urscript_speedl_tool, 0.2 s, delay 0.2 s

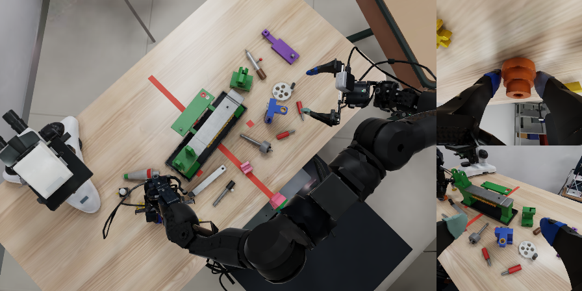R 235 1185 428, -96 24 13, 14 0 99, 100. L -144 1389 108, 6 94 -34, 98 0 17, 44. Camera 1402, 0 97 23, 100 0 0

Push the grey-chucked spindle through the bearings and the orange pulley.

speedl(in_tool([-0.005, -0.139, 0.051, -0.22, -0.29, 0.11]), a=5) # right
rq_move(103) # right
speedl(in_tool([-0.024, 0.003, -0.084, 0.02, 0.13, 0.09]), a=5) # left
rq_move(172) # left
